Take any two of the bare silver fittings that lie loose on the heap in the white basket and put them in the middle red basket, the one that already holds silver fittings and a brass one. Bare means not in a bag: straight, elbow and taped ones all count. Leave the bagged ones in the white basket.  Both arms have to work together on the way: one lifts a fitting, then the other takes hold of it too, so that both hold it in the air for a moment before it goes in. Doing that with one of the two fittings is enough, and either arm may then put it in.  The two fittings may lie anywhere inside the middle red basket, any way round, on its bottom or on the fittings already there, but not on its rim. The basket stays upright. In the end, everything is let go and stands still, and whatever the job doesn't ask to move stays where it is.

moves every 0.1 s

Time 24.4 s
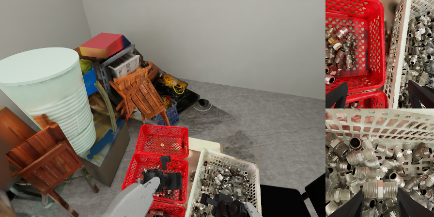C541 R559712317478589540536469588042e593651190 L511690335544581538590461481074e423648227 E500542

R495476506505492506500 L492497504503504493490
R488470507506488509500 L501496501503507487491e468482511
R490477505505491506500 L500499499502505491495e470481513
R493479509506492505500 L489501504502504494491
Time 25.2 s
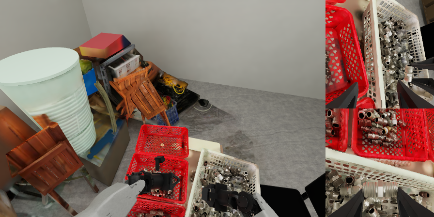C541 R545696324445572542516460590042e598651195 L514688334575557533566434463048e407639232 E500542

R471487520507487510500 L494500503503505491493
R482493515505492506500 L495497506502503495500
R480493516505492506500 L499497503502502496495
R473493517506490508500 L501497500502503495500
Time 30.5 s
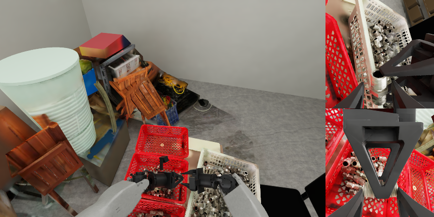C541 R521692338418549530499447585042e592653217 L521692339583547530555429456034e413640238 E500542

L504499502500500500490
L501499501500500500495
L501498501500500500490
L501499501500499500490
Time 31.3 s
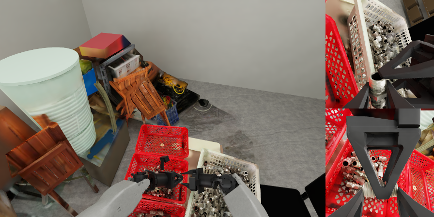C541 R521692338418549530499447585042e592653217 L522692339584546529555429456021e413641238 E500542

L500498500500500500495
L500498500500500500505
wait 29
R500498500501500500514
R500498500501500500512
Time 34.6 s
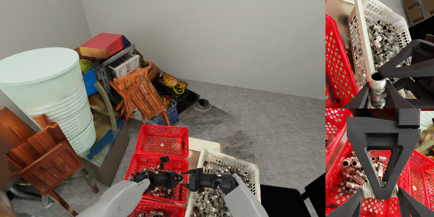C541 R521692338418548530499447585049e592653217 L522692339583546530555429456021e413641238 E500542

R500499500500499500508
R501498501
R501498501
R501498501
R508494498
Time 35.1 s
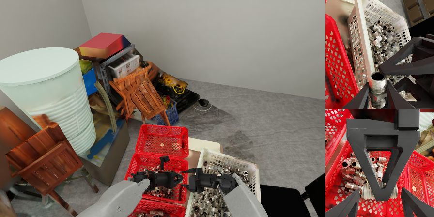C541 R521691338417548529499447585053e592653217 L522692339583546530555429456021e413641238 E500542

R515490495
R525490490497503498500 L493499504498497501500
R534493486494506496500 L487500508496495503500
R532501481490509494500 L478500514494493505500
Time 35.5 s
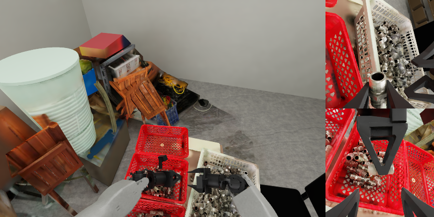C541 R530688336421552532503451587053e596652212 L518694341580551531560429462021e413641238 E500542

R527505479487511493500 L475499515493492506500
R523506480486511493500 L471499518493490507500
R521505481487510493500 L468500518492490507500
R515503488492506495500 L479500510494494504500
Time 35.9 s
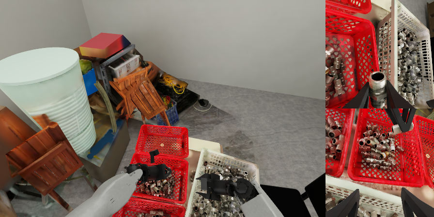C541 R539690328430564532513467594053e599651205 L507694349570561536570432477021e413640238 E500542

R517503489492507495500 L479501511494493505500
R521505486489510493500 L473504515492490507500
R516502489493507495500 L479501512495493505500e495493507
R515505487492506495500e509495492 L482504512495493505500e496493510
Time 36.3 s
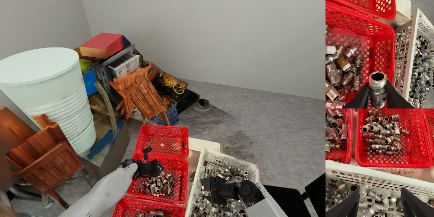C541 R545692325439573531521477595053e601651202 L498697352561570537577437492021e412640239 E500542

R520507486488510494500e510494493 L477508515492491507500
R524509485486511492500 L471515518491488509500
R521511485487511492500 L477519517491488508500
R517513488488511493500 L489527509491489507500
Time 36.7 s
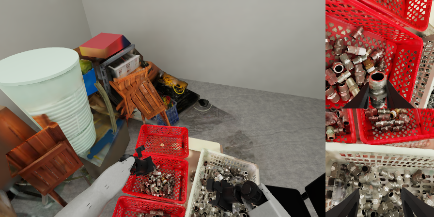C541 R553697319451584525534492594053e603650200 L487704358546582536584448512021e415640243 E500542

R513514489489510494500 L497532505492490506500e518502511
R510510492492507495500 L500525503494493504500e513500510
R507517494490507495500 L500525503495494505500
R505522495489508494500 L498525505495493505500
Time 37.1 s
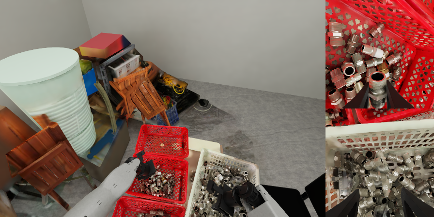C541 R557704315461591517545502589053e603650200 L486717358536588532586456526021e421642246 E500542

R503518498492507495500 L502521503496494503500
R500514502494506497500 L504515501497496502500
R498514502494506497500e481505507 L502512500498497502500
R498515501494505497500e478505506 L499510501498497502500
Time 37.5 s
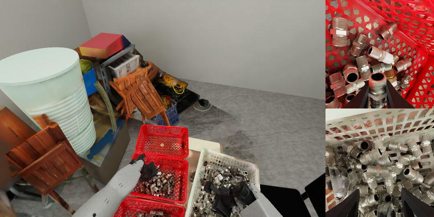C541 R559712315469594512553507585053e599651203 L486724359531590530585459533021e427643247 E500542

R495511500496504499500 L500507501498498502500
R497506501497503500500 L501504501
R499504501498502499500 L502500502
R501505501498502498500e483502502 L501498502
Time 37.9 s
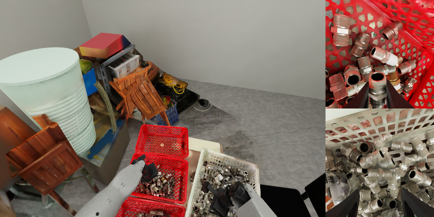C541 R558715315470595509556509583053e594653204 L486726358530591529586461534021e428644248 E500542

R501506501497502498500e479503501 L499498501
R495506500497503500500 L500498501
R492506498497502500500 L500498501
R498503501 L499498501
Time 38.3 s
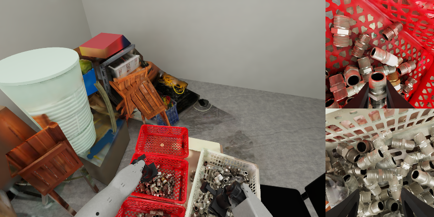C541 R557718315472596507558512580053e589654205 L486726359529591529586461535021e428643248 E500542

Re487501501 L499498501
R501498501e488501499
R497498500
R495499498
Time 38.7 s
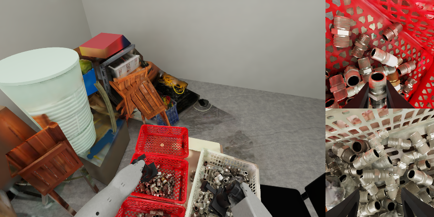C541 R558718316473596507559511580053e586655205 L486726359529591529586461535021e429643249 E500542

hold
hold
hold
hold
hold
L501498500
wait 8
R501498500
R501498500
hold
hold
R500498501
hold
R500498501
L500501500
L500504500
L499505500
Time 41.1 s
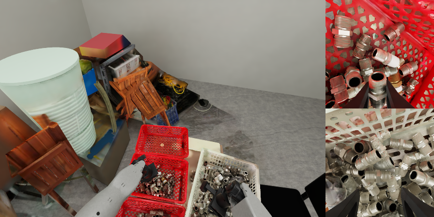C541 R557718316473596507559511580053e586655205 L486727359529591529586462535021e429643249 E500542

L500505500
L500505500
L500504501
L500504500
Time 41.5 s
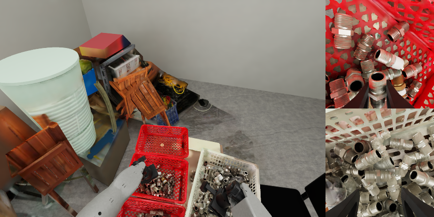C541 R557718316473596507559511580053e586655205 L486730359529591529586462535021e430644249 E500542

L500504501
L500504501
L500505500
L500505500
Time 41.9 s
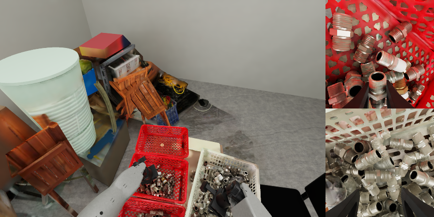C541 R557718316473596507559511580053e586655205 L486732359529591529586461534021e431644250 E500542

L500504500
L498506499
L498509498
L497508498
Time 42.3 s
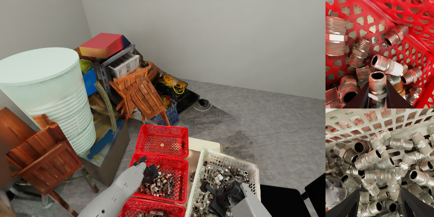C541 R557718316473596507559511580053e586655205 L488732361531590530585459534020e432643251 E500542

L496510496
L495512495
L495512494
L500500500500500500500
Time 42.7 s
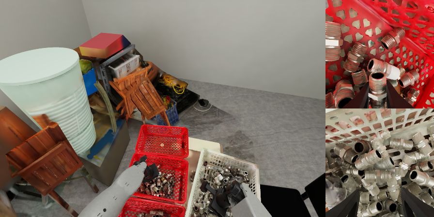C541 R557718316473596507559511580053e586655205 L488733362532589531584458533020e433643252 E500542

L500500500
L499502498
L499502498
L499502497
L498502497
R500501499 L498502498500500500514
R499504499 L499501498500500500511
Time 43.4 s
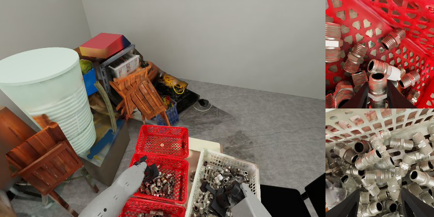C541 R557719316473596506559511580053e585655205 L488733362532589532584458533027e433643252 E500542

R498504499 L499501498499500500507
R498504499499501500500e480501499 L498500498
R498505500e476501498 L498500498
R494505499 L498500498
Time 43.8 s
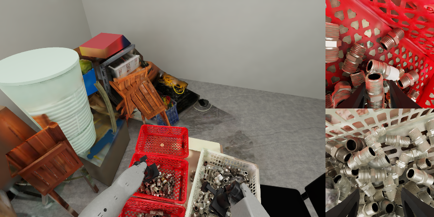C541 R558721316474596507560511579053e580655205 L489733362532589532584458533030e433643252 E500542

R491505496 L498497498
R497505498 L498494498
R499505499e483500499 L500493499
R499505500e480500499 L502490500
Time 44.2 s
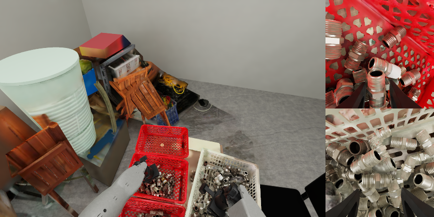C541 R558723316474596506560511579053e577656205 L488733361531590530585460534030e433643251 E500542

R494505499 L502488501
R491504498 L502488502
R497504499 L503486504
R499505500e489499501 L503484506
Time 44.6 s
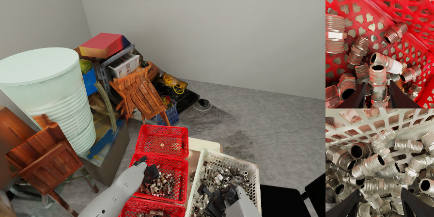C541 R556726315473596506559512580053e573656205 L488731360530591529585460534030e432644251 E500542

R499504501e488499501 L503485506
R496504501 L503486505
R495505500 L503485504
R498504500 L503485504
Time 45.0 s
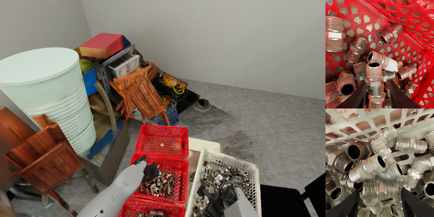C541 R555728315473596505560512579053e570656205 L488729360530591530585460534030e431643250 E500542

L503488505
L502491505
L502492505
L502492505
L502492505
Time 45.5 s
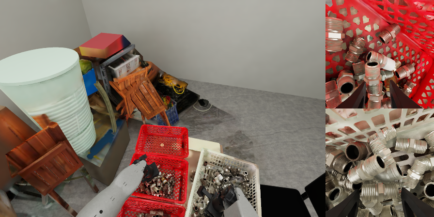C541 R555729315473596506560512579053e570656205 L488728360531590530585460534030e430643250 E500542

L502492504
L502494502
L501496501
L501498501
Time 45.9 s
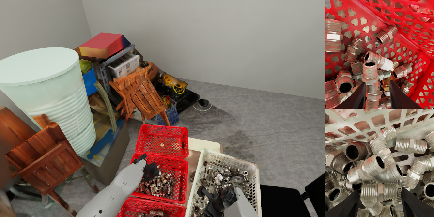C541 R555729315473596506560512579053e569656205 L488727361531590530585459534030e430643250 E500542

L501498501
hold
hold
hold
hold
hold
L500498500
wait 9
R500499500500501500495
R500499500500501500495
R500499500500500500490
R501499501500500500490
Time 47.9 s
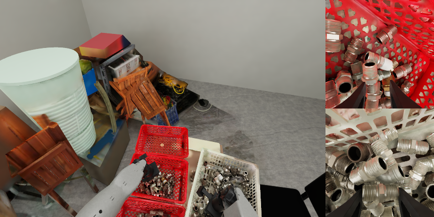C541 R555729315472596505560513579045e569656205 L488727361531590530585459534030e430643250 E500542

R501499501500500500490
R501499501500500500490
R501499501500500499495
R501498501501500499495
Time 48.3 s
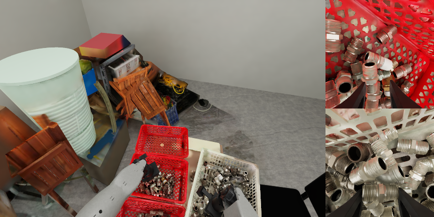C541 R555729315472596505560513579044e569656205 L488727361531590530585459534030e430643250 E500542

R502493500501500500495 L500487500
R503488500500500500505 L500476500
R503477501 L500462501
R504470502501500499500 L498456500
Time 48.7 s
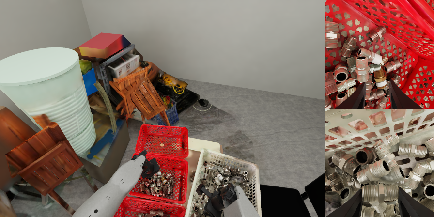C541 R553724315471595505559514579044e570656205 L489716361532590530584459534030e427643249 E500542

R501457506503498498500 L495447499
R497448508504496497500 L492445496
R487445514505495497500e502499507 L478451490
R482449519506495498500e495499514 L465459485
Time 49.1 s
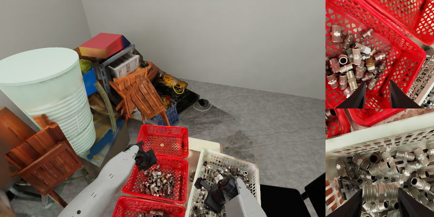C541 R550706317474596507555509583044e573656206 L485695360533589531584457533030e419640246 E500542

R476463525505496499500 L458477482e452479486
R471475525504496499500 L458491482e452476488
R474483525504497499500 L458494483
R486489516e485498513 L472493491
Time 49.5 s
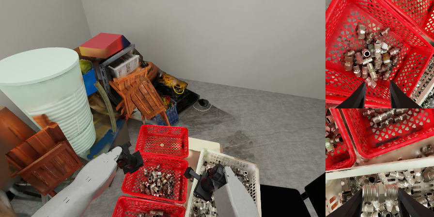C541 R538697326473596511550504587044e568656214 L469690354531590531585459534030e403634241 E500542

R485494516502499499500e483498513 L474495490e472481493
R478497520502498499500 L474496486e468478491
R470498522502497499500 L465495483
R481494518 L467495493501499503500
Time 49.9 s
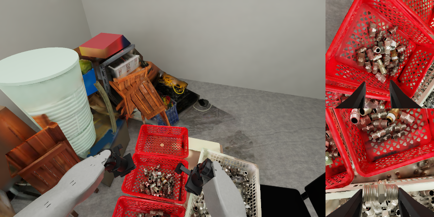C541 R529698332473596512547502588044e562656220 L459689349532590531585459534030e393627237 E500542

R483494518502499499500 L473497493
R480496521502498499500 L479497488e479482491
R474498524503497499500 L475498485e476478489
R481494518502498500500 L476498491
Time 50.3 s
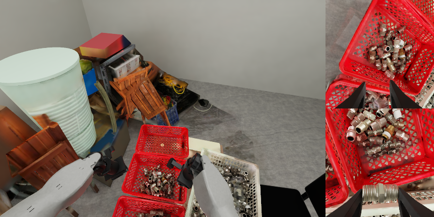C541 R520698339474595514544499590044e557654226 L451688345532590531585459533030e386622233 E500542

R480494516502498500500 L480497495
R478497520502498499500 L485497494
R474498524503498498500e491492524 L485498491
R481495517502498499500e497494518 L488499493
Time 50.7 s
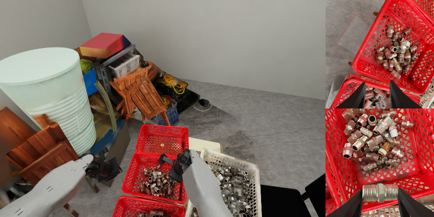C541 R510698346475595516541496591044e552652233 L445688343531590531585459534030e382619231 E500542

R483500516502498500500 L492499497
R484508521503498499500 L499498499
R476513521502497499500 L502498499
R481504513 L501499499
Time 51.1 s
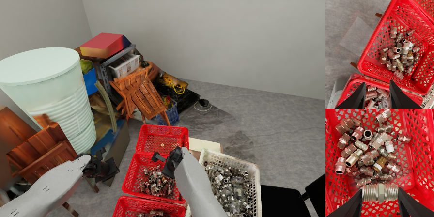C541 R503702352475595518538493592044e548650239 L443687343530590531585460534030e381617230 E500542

R487511509502498500500e503496511
R494524509503497499500e508497510 Le497494502
R501537507501497498500 Le497494503
R507523505 L501498500
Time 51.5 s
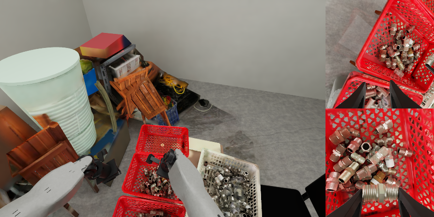C541 R498712355474595520534490593044e547649243 L445689341531590530585459533030e380617230 E500542

R504518501500500499500 L497496503
R501516502502499499500e511499505 L498497502
R500519501e513498507 L499498500
R507518500500498499500
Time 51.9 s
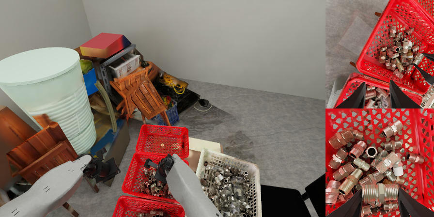C541 R494719354473594520532489594044e549649244 L444688342531590531585459534030e380617230 E500542

R514511505
R510507504
R505506503
R503505503e511498506
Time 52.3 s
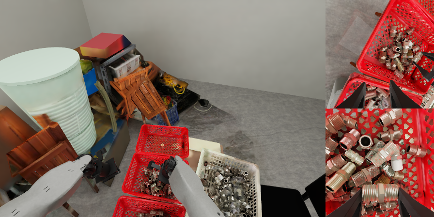C541 R497724355474594520532489594044e550649245 L444688342531590531585460533030e380617230 E500542

R502505502501500499500e513498506
R506505503
R512506505
R509506503
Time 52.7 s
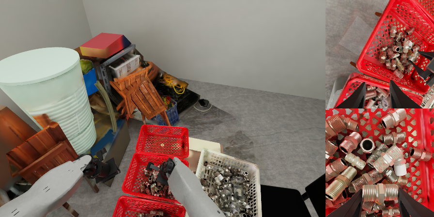C541 R496726355474594521531488594044e552648247 L444688342531590531585460533030e380617230 E500542

R506502502
R505498503e508499503
R505497503e508499503
R507497504
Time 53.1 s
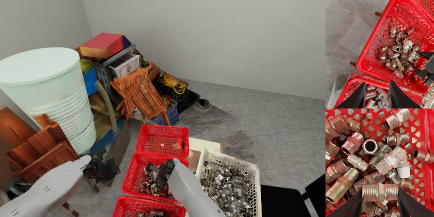C541 R496727354473594520531488594044e553648247 L444688342531590531585460533030e380617230 E500542

R508497504
R507498503
R505498502
R502497502
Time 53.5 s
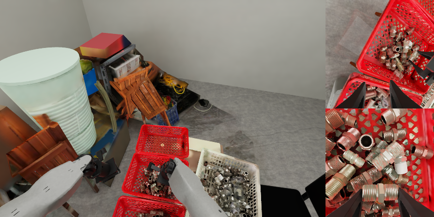C541 R498727355474594521531488594044e553648247 L444688342531590531585460533030e380617230 E500542

R501497501
R500497501
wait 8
L500498501
hold
hold
hold
hold
R500502500
R500505500
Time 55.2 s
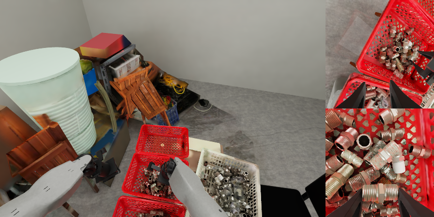C541 R498727355475594521531487594044e553648248 L444688342531590531585459533030e380617231 E500542

R499504500
R498504499
R497504500e506497504
R497503500e507497505
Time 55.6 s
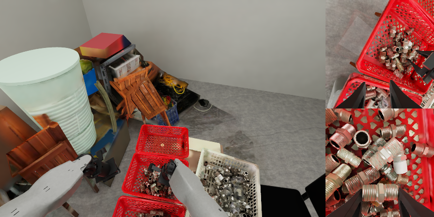C541 R497730355474594521531487594044e554648249 L444688342531590531585459533030e380617231 E500542

R498502500
R503505502
R502505500
R499505498
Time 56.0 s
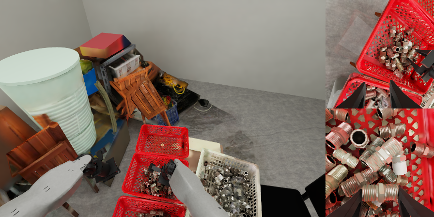C541 R499731356475594522532486594044e555647250 L444687342531590531585459533030e380617231 E500542

R498506498e504497504
R500500500
R500500500500500500500
hold
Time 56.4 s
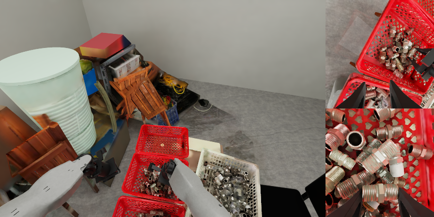C541 R498731358475594523532485594044e556647252 L444687342531590531585459533030e380617231 E500542

hold
R498500497499500501514
R498500497499500501512
R499500498500500500508
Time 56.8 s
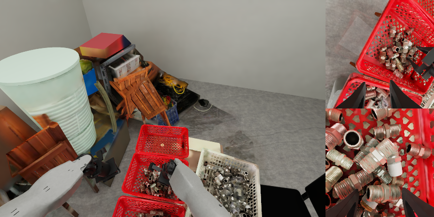C541 R499732358475594524532485594055e556647252 L444687342531590531585459533030e380617231 E500542

hold
hold
hold
R500493499
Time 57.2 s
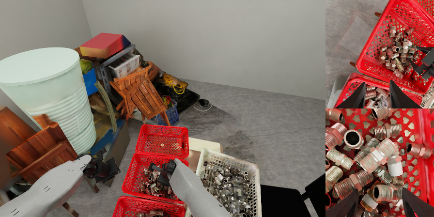C541 R499732358475594523532485594055e556647251 L444687342531590531585459533030e380617231 E500542

R501487498
R500478498
R504473501
R506463502
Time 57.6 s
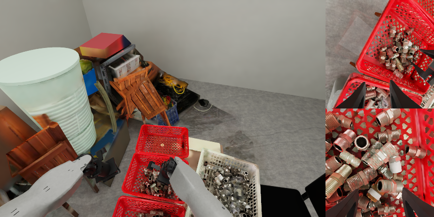C541 R498724356474594522532487594055e559648249 L444687342531590531585459533030e380617231 E500542

R506455501
R506450501
R506448502
R506452502
